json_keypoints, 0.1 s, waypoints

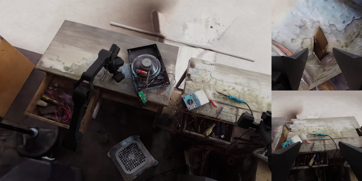R 354 -403 300, 79 0 -62, -1 -100 -1, 86. L 495 349 26, 9 -8 -99, -55 -84 2, 55. Camera -11 41 1062, 39 12 -91, 31 -95 0
{"right": {"points": [259.4, -403.0, 373.9, 354.7, -350.4, 300.7, 353.2, -456.4, 299.3]}, "left": {"points": [484.1, 358.9, 144.7, 474.3, 318.0, 26.1, 515.5, 380.8, 24.9]}}

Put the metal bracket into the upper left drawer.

{"right": {"points": [259.3, -403.0, 374.0, 354.5, -350.2, 300.8, 353.2, -456.2, 299.5]}, "left": {"points": [486.7, 357.7, 136.1, 474.8, 316.6, 17.6, 517.6, 380.7, 16.1]}}
